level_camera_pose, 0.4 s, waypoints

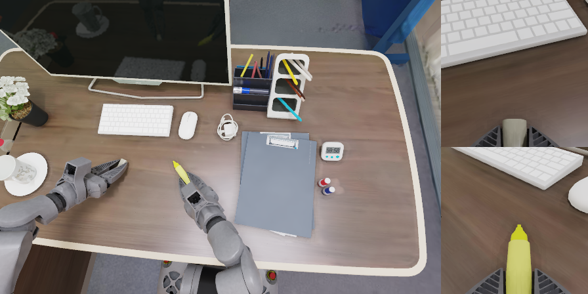R -183 767 150, -49 60 63, 79 0 62, 23. L -423 763 203, 25 76 60, 92 0 -38, 22. Base. Camera 787, -8 94 32, 100 8 0
R454692288451560563579500562023 L394691301525576560592500462022 B500500500

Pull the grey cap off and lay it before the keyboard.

R454692288450560563579500562046 L394691300525576560593500462045
